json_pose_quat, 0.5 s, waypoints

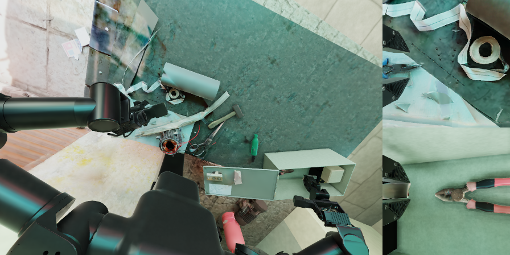R 185 -727 75, 14 -22 -97, 85 52 0, 25. L 161 262 64, -5 -1 -100, -71 -70 4, 40. Camera 408 148 750, -33 -16 -93, 45 -90 0
{"right": {"position": [0.185, -0.727, 0.075], "rotation": [0.115, 0.485, 0.865, -0.063], "gripper": 0.025}, "left": {"position": [0.161, 0.262, 0.064], "rotation": [0.013, 0.921, -0.388, -0.021], "gripper": 0.040}}

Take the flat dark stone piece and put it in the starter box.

{"right": {"position": [0.184, -0.725, 0.025], "rotation": [0.112, 0.485, 0.865, -0.064], "gripper": 0.000}, "left": {"position": [0.141, 0.283, 0.054], "rotation": [0.001, 0.938, -0.348, -0.003], "gripper": 0.038}}
